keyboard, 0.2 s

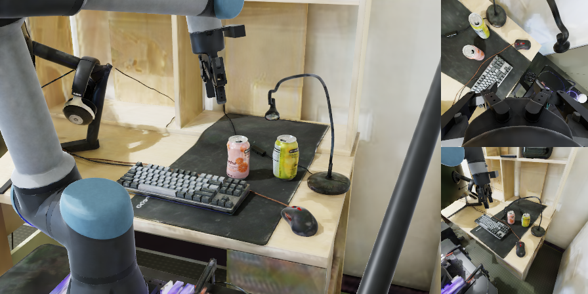R -10 350 1113, 15 98 -11, 26 -14 -95, 85. Camera 660, 0 39 92, 100 0 0

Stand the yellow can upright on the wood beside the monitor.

> d31 f17 w30 e5 l5
